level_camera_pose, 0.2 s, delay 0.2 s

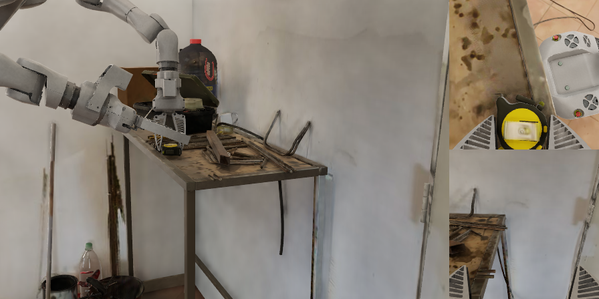R -111 213 1086, 85 40 36, 40 -3 -92, 119. L -170 328 1481, 5 97 -26, -98 0 -18, 60. Camera 363, 0 22 98, 100 -1 0
R472553522585540536540497408119 L458582620505597474402500482060

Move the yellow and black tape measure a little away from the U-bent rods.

L457583620505597475402500483049
